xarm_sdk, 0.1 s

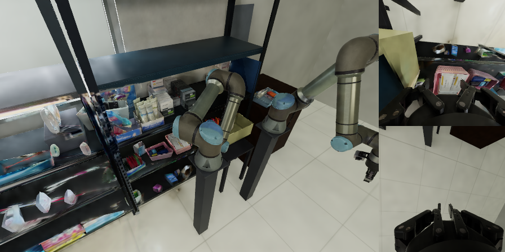R -523 -416 -46, -15 -26 -95, 21 -95 22, 25. L 382 116 -242, 50 11 -86, -9 99 7, 88. Camera -482 711 785, 65 -42 -64, -54 -84 1
right.set_servo_cartesian([-523.4, -416.1, -45.7, 166.8, 11.4, 9.9])
right.set_gripper_position(238)
left.set_servo_cartesian([382.2, 116.3, -242.2, 175.2, 30.7, -177.0])
left.set_gripper_position(850)

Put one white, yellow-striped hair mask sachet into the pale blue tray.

right.set_servo_cartesian([-523.3, -416.1, -45.7, 166.7, 11.5, 9.9])
right.set_gripper_position(232)
left.set_servo_cartesian([405.1, 128.4, -251.2, 178.2, 35.4, -179.7])
